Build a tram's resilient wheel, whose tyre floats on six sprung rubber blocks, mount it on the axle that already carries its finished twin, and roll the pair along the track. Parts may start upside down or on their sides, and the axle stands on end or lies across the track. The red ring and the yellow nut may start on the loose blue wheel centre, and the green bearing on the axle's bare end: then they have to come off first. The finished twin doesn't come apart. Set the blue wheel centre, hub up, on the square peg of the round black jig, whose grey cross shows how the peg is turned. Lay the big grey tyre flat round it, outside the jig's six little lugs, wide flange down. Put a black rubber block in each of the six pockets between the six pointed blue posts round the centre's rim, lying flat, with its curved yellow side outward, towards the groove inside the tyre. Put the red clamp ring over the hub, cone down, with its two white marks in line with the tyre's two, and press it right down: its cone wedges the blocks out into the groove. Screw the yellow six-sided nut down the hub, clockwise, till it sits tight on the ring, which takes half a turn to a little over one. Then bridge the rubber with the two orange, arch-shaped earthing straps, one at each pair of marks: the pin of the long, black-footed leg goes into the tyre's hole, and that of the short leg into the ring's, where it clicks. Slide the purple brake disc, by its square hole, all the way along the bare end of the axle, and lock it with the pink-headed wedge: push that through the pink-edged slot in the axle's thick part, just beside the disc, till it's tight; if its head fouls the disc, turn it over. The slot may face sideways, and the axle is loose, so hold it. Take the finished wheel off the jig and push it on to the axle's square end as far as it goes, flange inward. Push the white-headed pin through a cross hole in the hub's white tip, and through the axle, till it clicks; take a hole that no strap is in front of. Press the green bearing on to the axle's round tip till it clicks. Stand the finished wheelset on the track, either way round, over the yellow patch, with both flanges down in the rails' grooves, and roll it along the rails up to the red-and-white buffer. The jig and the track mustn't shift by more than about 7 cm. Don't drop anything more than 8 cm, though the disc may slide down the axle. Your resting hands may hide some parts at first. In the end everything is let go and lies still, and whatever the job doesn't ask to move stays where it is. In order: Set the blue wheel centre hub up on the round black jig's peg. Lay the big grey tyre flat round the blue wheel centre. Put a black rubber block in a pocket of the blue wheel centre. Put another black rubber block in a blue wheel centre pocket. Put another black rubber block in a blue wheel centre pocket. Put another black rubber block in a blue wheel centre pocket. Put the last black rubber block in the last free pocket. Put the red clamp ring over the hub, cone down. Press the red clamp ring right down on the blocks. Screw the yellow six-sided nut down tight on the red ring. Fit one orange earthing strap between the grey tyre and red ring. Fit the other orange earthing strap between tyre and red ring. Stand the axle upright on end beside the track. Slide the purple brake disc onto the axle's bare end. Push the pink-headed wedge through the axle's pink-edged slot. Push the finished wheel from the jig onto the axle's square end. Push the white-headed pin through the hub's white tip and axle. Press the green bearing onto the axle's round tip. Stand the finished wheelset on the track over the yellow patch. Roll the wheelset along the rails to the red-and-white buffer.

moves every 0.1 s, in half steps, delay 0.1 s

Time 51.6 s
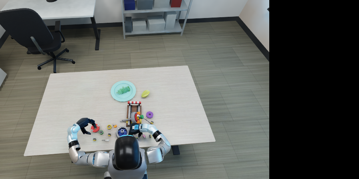C556 R499790338507581441400508500033e548757312 L419765341551580467555501584045e412742293

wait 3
R500508496
R500518494
R500522492
R498522492
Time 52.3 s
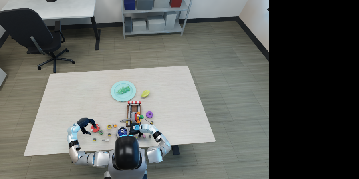C556 R499792338506581442400508501033e548757312 L419765341551580467555501584045e412742293

R497518490
R497518490
R497518490
R497518490
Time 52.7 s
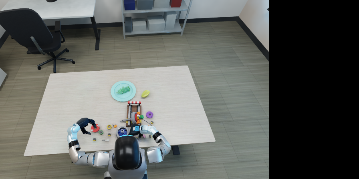C556 R499795337506581442400508501033e548758311 L419765341551580467555501584045e412742293

R499514490
R498508492
R498504494
R496502496
